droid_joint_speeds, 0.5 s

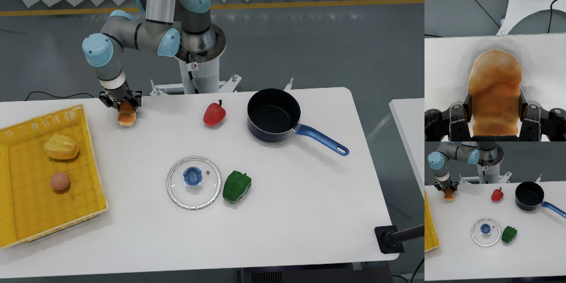R joints 103 -97 -132 -41 90 165, 427 -43 20, 0 0 -100, -47 88 0, 54. Camera 781 494 895, -39 -22 -90, -46 89 -1

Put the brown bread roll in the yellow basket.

[-0.02, 0.16, 0.16, -0.32, 0.00, -0.02, 0.85]
